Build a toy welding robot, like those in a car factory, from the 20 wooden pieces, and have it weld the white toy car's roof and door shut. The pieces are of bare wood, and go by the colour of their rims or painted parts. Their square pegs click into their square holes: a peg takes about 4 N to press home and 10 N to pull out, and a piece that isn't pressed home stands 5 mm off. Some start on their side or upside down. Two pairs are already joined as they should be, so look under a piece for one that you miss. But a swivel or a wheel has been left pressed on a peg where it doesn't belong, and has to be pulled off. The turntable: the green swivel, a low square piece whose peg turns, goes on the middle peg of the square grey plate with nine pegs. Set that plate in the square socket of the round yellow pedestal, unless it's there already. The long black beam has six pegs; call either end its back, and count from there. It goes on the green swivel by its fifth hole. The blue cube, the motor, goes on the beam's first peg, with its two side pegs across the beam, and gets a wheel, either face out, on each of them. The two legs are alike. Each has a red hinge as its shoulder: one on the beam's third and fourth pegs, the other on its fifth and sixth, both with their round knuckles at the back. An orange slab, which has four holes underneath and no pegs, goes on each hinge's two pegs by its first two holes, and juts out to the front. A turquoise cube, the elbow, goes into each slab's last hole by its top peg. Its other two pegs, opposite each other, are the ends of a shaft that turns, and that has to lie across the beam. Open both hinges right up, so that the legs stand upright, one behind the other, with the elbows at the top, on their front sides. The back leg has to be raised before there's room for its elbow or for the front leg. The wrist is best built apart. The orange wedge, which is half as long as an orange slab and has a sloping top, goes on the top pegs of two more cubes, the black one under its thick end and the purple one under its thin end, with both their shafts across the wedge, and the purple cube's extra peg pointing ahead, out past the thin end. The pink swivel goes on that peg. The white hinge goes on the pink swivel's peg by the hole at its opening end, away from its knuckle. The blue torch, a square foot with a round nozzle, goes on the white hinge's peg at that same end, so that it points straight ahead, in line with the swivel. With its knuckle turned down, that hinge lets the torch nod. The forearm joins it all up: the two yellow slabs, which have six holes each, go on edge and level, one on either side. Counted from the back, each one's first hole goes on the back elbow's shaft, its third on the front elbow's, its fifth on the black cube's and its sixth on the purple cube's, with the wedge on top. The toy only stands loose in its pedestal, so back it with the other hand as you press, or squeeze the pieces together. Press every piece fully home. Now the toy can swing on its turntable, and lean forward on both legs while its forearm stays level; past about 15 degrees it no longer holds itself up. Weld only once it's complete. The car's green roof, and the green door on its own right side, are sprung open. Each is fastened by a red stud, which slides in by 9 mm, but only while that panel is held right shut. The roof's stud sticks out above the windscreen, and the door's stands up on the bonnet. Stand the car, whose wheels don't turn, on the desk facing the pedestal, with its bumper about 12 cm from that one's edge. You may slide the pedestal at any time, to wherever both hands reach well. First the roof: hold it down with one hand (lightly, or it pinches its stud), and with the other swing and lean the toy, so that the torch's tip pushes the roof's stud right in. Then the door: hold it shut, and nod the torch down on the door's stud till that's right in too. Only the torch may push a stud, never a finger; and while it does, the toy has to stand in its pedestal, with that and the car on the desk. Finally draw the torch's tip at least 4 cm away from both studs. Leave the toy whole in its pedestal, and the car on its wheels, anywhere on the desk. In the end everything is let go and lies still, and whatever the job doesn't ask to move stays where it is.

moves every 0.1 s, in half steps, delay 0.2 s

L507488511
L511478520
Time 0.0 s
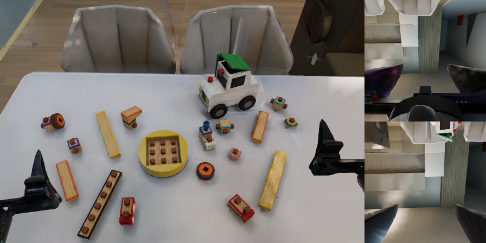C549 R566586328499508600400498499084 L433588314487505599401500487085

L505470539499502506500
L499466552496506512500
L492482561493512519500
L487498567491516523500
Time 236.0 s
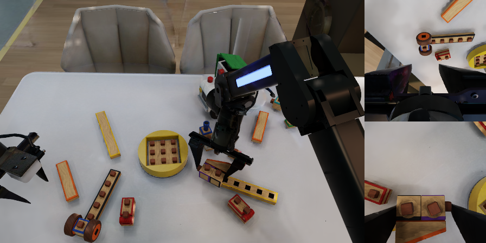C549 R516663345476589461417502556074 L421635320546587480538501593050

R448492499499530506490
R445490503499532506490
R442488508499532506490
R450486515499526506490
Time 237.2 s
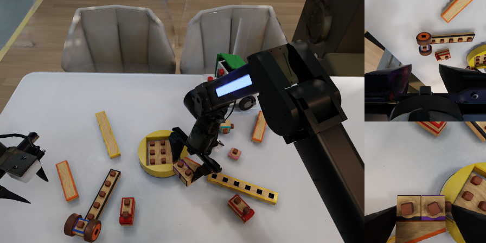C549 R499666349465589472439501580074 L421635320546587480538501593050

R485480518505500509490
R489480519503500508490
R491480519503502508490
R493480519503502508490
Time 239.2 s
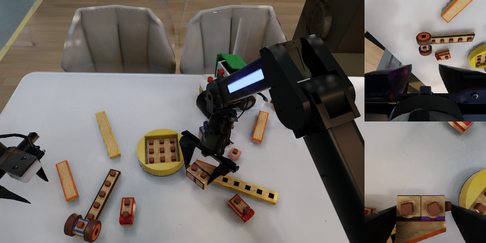C549 R509664346470589466427501568074 L421635320546587480538501593050

R534466505498474502490
R536472503498474502490
R536478499496474501490
R534488501496474501490
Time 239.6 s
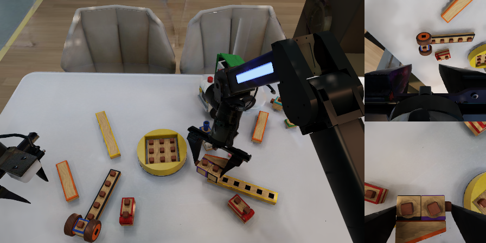C549 R516660348475589462417500556074 L421635320546587480538501593050

R530496502496476501490
R518494498496484503490
R506498497496492503490
R498502498
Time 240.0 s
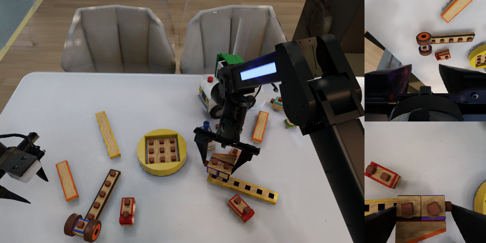C549 R522661349482589459410501543074 L421635320546587480538501593050

R497504496
R496498497
R496498499
R496500499
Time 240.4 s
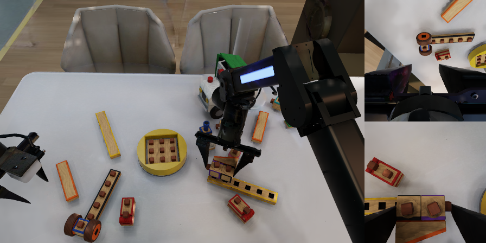C549 R524664349483589457408502540074 L421635320546587480538501593050

R496502499
R496498501
R496492501
R496488499
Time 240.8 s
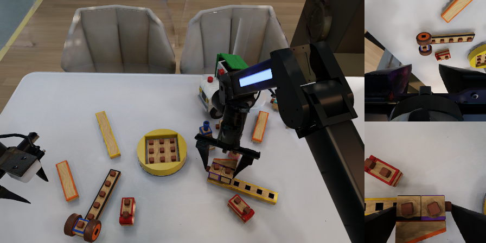C549 R524666349483589457408502540074 L421635320546587480538501593050

R496488501
R496488501
R496488501
R496488501
R496488499
R496490497
R498492500
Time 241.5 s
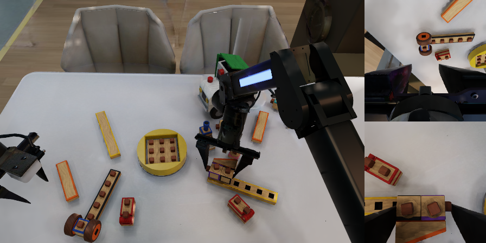C549 R524666349483589457408502540074 L421635320546587480538501593050

R498492500
R498494502
hold
hold
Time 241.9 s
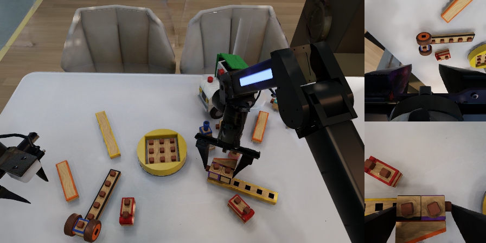C549 R523666349482588456408501540074 L421635320546587480538501593050

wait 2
R500486500
R498472500
R498474502510492503490
R496484499517484506490
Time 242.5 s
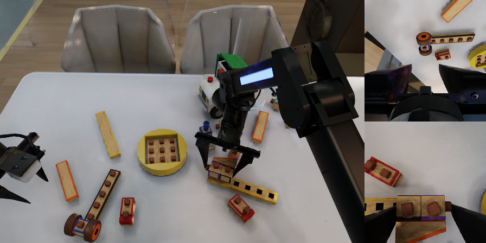C549 R523664349482588457408501540074 L421635320546587480538501593050

R491492505527478510490
R490494513533476510490
R487494518537474513490
R485496518537474513490
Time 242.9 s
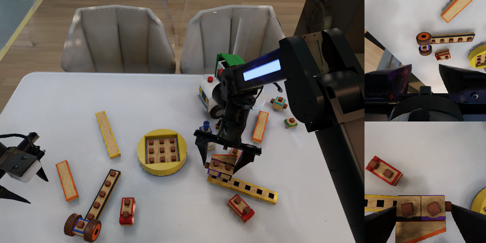C549 R522660348481591462406494533074 L421635320546587480538501593050

R483498520537474513490
R483498522539474513490
R483498522539474513490
R481498524539474513490
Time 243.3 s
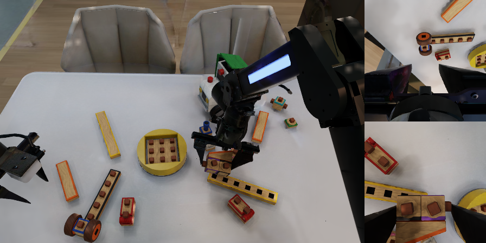C549 R520659350478595478403481516074 L421635320546587480538501593050

R479498523539474513490
R479496523539474513490
R479496523539474513490
R479496523540474515490
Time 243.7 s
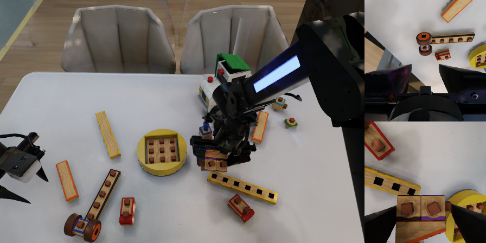C549 R517658351472596496404471493074 L421635320546587480538501593050

R477496523540474515490
R474494525540474515490
R472492527540472517490
R472492525540472517490
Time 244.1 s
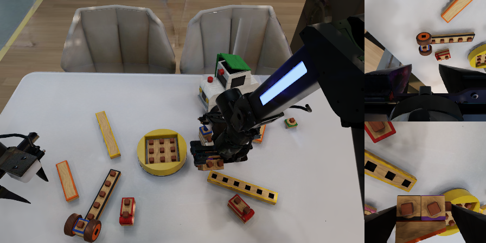C549 R515659353465593509409468475074 L421635320546587480538501593050

R474492525540474517490
R476492525540474515490
R477494523540474515490
R478498517538474515490
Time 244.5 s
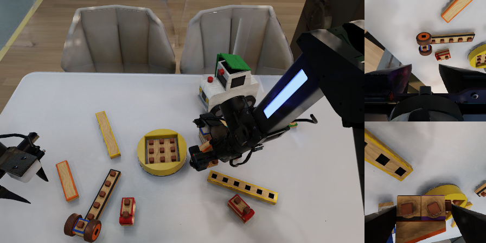C549 R511658355453585523419468451074 L421635320546587480538501593050

R478498517538472517490
R477498519540472517490
R480498517540474517490
R480496513540474515490
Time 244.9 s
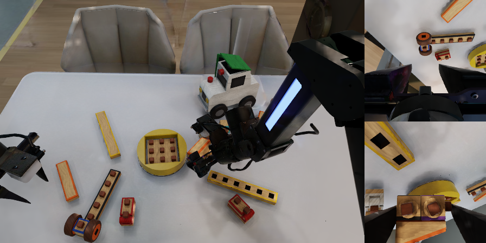C549 R508659357443577530429473435074 L421635320546587480538501593050

R480496513540472515490
R480498511540472517490
R485498510538472517490
R485496510538474515490
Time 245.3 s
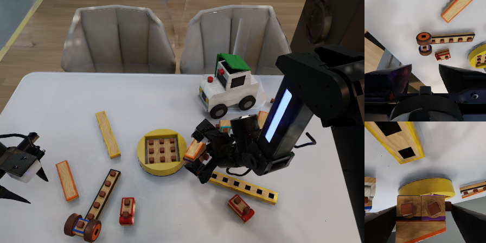C549 R505661359431563535444484419074 L421635320546587480538501593050

R487500508531480512490
R490508503523486509490
R496512501513492506490
R498514500508496503490
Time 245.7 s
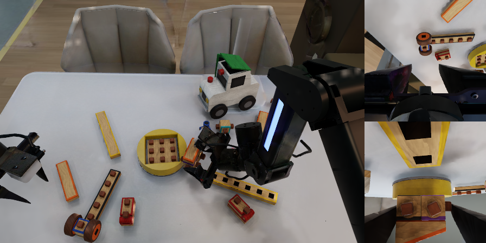C549 R504663360422551536456495410074 L421635320546587480538501593050

R498514500504498503490
R501516496500500500490
R503522494
R505528493497502496490
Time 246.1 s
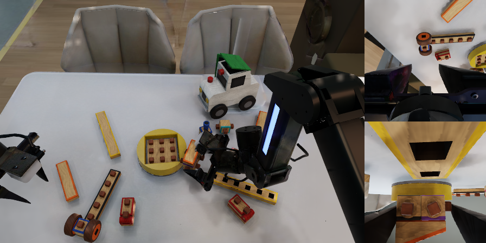C549 R503665360420548535459498409074 L421635320546587480538501593050

R507526495495504495490
R510524499495504493490
R514524502493506493490
R516524504493506493490
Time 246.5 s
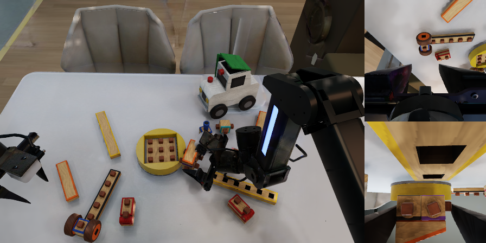C549 R503665361418546535460499408074 L421635320546587480538501593051

R517524506495508493490
R519524509495508491490
R518524502497510492490
R515526496497510492490
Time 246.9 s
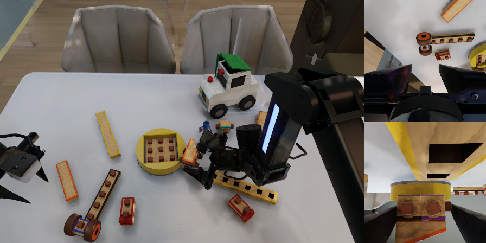C549 R503665361417546533462497408074 L421635320546587480538501593051

R513526494495510491490
R512524489495510491490
R513524492495510491490
R513524496493508493490
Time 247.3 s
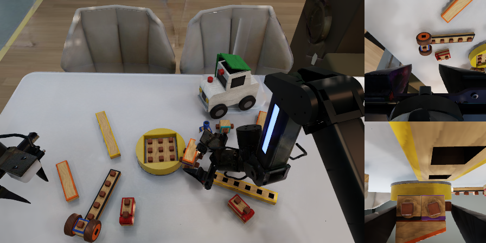C549 R503665361418546533462498408074 L421635320546587480538501593051

R510514497495506493490
R510506499495506495490
R508496499499506496490
R506486501
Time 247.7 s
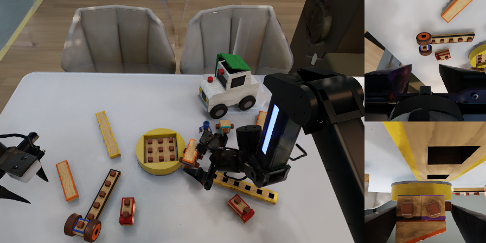C549 R503665361418546534461499408074 L421635320546587480538501593051

R510478499
R512470500500504502490
R512478498490510499490
R508484497481516493490
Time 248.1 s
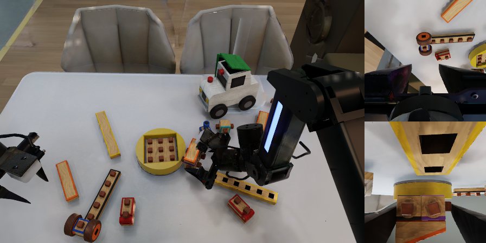C549 R504664361421549535458498409074 L421635320546587480538501593051

R508488497475522491490
R511490495471524490490
R513492494469526490490
R511492495469526490490
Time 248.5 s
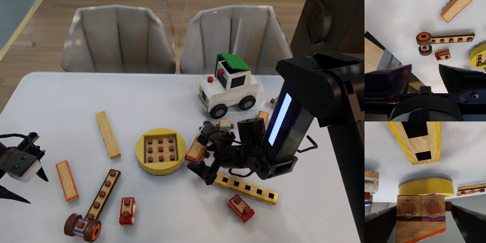C549 R507661360426557536450490414074 L421635320546587480538501593051

R511492493469526490490
R513492496469526490490
R512492498469526490490
R511492495469526490490
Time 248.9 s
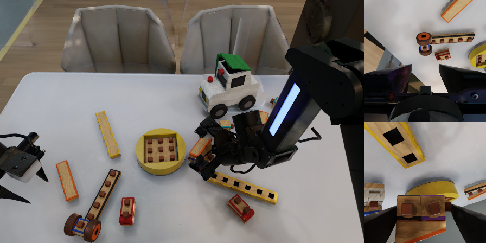C549 R509660358437570533436478426074 L421635320546587480538501593051

R511494493469526488490
R511492493469526488490
R511492495469526488490
R513494496469526490490
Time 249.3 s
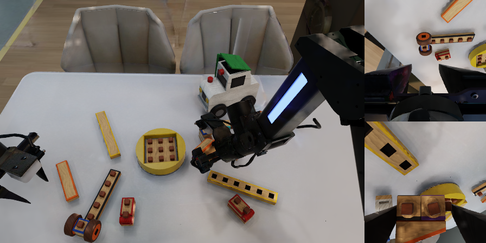C549 R512659357449582525422469445074 L421635320546587480538501593051

R513496494469526490490
R513494492469526488490
R513494494471526488490
R513498492469526488490
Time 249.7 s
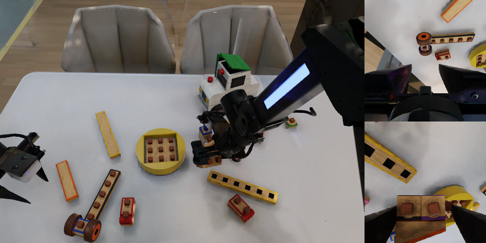C549 R514659356458590516414466462074 L421635320546587480538501593051

R513500492469526488490
R516504488470526486490
R511504491479518491490
R511504491479518491490
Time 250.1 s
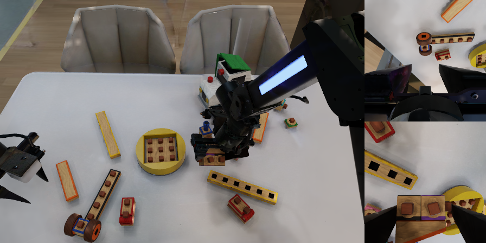C549 R517657354468595502406469485074 L421635320546587480538501593051

R513504494473522488490
R511504495481516491490
R509506495493508495490
R502506500
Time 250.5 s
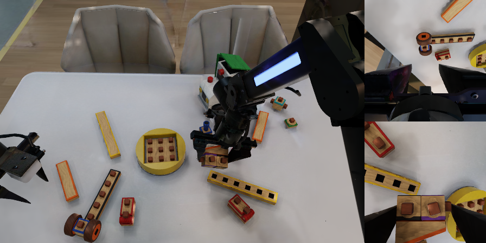C549 R518656353473596491404473501074 L421635320546587480538501593051

R501506504
R501506504
R499506504
R499506504
R500504502
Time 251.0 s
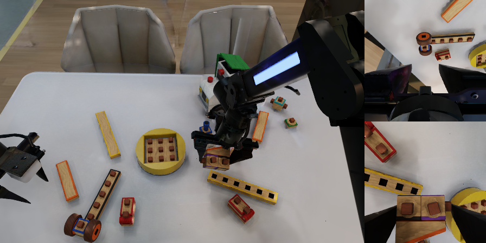C549 R519657352474596489403474503074 L421635320546587480538501593051

hold
hold
R507500495486510496490
R512500489475518491490
R516502486467524488490
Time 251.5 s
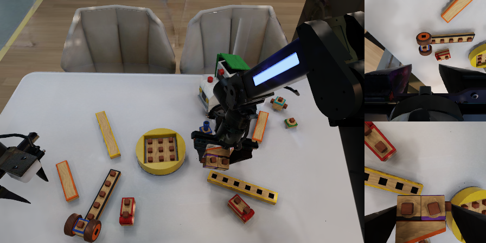C549 R519657353475596489403475504074 L421635320546587480538501593051

R517502482465526487490
R515504482463526487490
R513504482463526487490
R510506483465524489490
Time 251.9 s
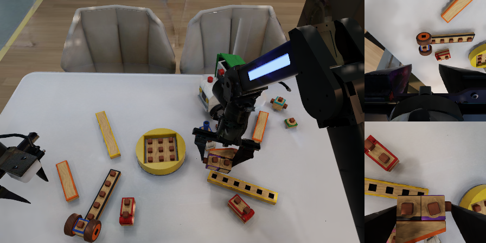C549 R521658352479595475404485521074 L421635320546587480538501593051

R508504483467524490490
R506508487477516493490
R504512486486508496490
R501514490492504499490
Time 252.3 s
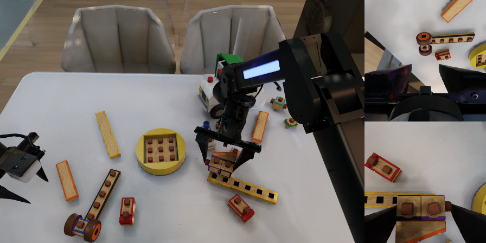C549 R523660350481590461407496537074 L421635320546587480538501593051

R501506494494504499490
R501506496
R500508498
R503512496
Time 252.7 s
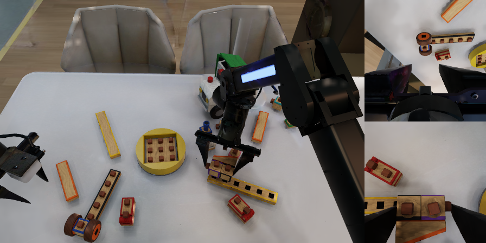C549 R523663349481589458408499539074 L421635320546587480538501593051

R501512496
R500506498
hold
hold
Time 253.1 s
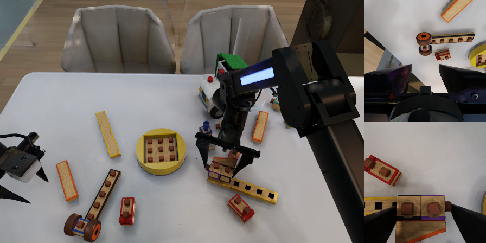C549 R523665349482589458408500539074 L421635320546587480538501593051

hold
R501498496
R501498496
hold
hold
